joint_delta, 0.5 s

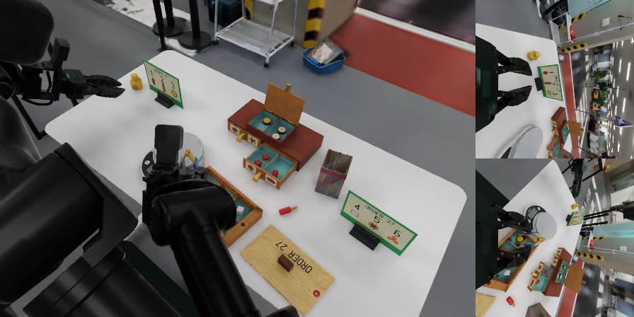R joints -9 -56 45 -146 -66 40 -44, 334 -45 138, 64 43 -63, 56 -83 1, 38. L joints 34 49 17 -114 44 17 -11, 445 383 106, 84 -27 -47, -31 -95 0, 29. Camera 5 -475 805, 50 41 -76, 64 -77 0

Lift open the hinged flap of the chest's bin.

R517508524534552475529486 L500500500500500500500501
